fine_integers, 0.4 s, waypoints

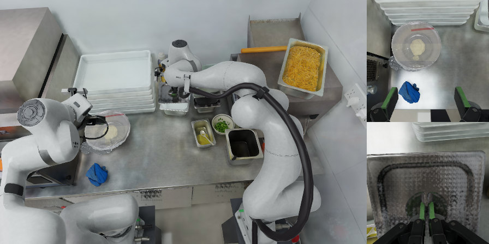R 657 35 178, 2 13 -99, 100 -4 2, 8. L 345 376 395, 47 1 -89, 0 -100 -1, 91. Camera -123 23 1099, 53 -3 -85, -8 -100 -2
65696,3481,17755,-22040,-21200,-1658,833,34547,37628,39466,-30423,-34,-7512,9080

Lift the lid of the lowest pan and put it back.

65816,3786,19389,-21246,-21736,-1442,0,34547,37626,39470,-30422,-32,-7512,9080
